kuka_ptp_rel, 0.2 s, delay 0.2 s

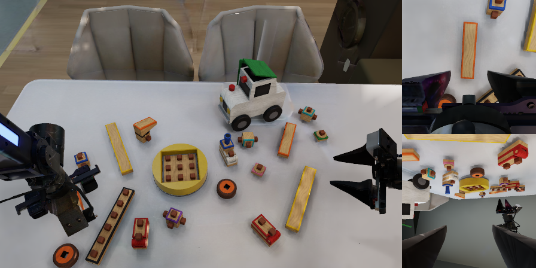R joints -38 124 57 -40 -64 -111, 313 -294 177, 43 80 -43, -88 48 1, 61. L joints 1 125 54 -4 -5 158, 370 293 77, 24 10 -97, 44 -90 1, 63. Camera 5 27 702, 64 -7 -76, -11 -99 0

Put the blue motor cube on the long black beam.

R: GRIP(63.0)
L: PTP_REL {A1 -0.38, A2 1.82, A3 2.47, A4 1.17, A5 -0.68, A6 0.73}
L: GRIP(59.0)
